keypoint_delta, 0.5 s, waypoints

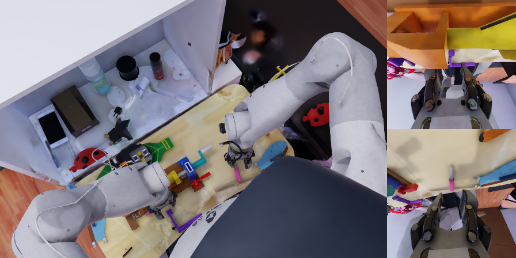R 156 1099 215, 5 96 -26, 98 0 18, 41. L -91 1100 66, 13 97 -22, 85 1 53, 42. Camera 1150, 0 95 30, 100 0 0

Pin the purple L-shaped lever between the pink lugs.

R499510498495501501504501504 L501511498496500498504500503
